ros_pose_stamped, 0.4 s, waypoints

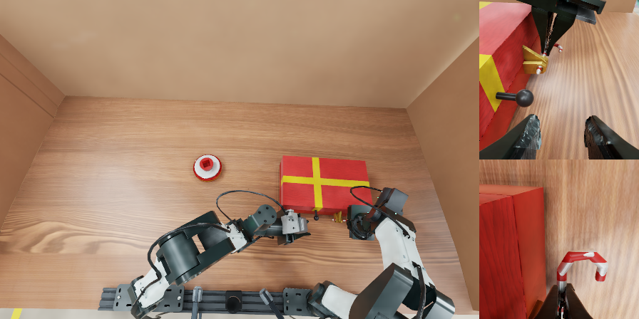R 243 -381 44, 26 0 -97, -97 4 -26, 5. L 211 -223 70, 4 -96 -26, -100 -5 1, 27. Camera 54 -19 862, 45 2 -89, 3 -100 -1
right_pose: {position: {x: 0.2434, y: -0.3806, z: 0.0441}, orientation: {x: -0.688, y: 0.714, z: -0.091, w: 0.094}}
right_gripper: {position: 0.0050}
left_pose: {position: {x: 0.2105, y: -0.2227, z: 0.0704}, orientation: {x: 0.576, y: -0.547, z: 0.437, w: 0.421}}
left_gripper: {position: 0.0268}

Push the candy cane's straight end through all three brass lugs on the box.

right_pose: {position: {x: 0.2426, y: -0.3706, z: 0.0432}, orientation: {x: -0.681, y: 0.721, z: -0.089, w: 0.097}}
right_gripper: {position: 0.0000}
left_pose: {position: {x: 0.2104, y: -0.2229, z: 0.0703}, orientation: {x: 0.577, y: -0.549, z: 0.435, w: 0.420}}
left_gripper: {position: 0.0267}
